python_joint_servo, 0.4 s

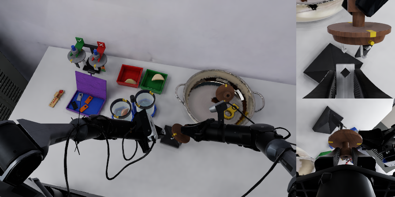R joints 5 99 -45 79 57 -82, 299 -86 113, 14 84 -52, -61 49 63, 26. L joints -28 98 -38 67 -37 -49, 272 2 91, 27 -78 -57, -89 -42 15, 17. Camera 22 -10 796, 47 10 -88, 20 -98 0
right.servo_j([0.082, 1.729, -0.783, 1.372, 0.989, -1.435])
right.gripper.move(0.026)
left.servo_j([-0.493, 1.711, -0.664, 1.168, -0.639, -0.854])
left.gripper.move(0.017)

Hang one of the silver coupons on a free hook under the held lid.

right.gripper.move(0.000)
left.servo_j([-0.496, 1.708, -0.664, 1.159, -0.643, -0.849])
left.gripper.move(0.011)
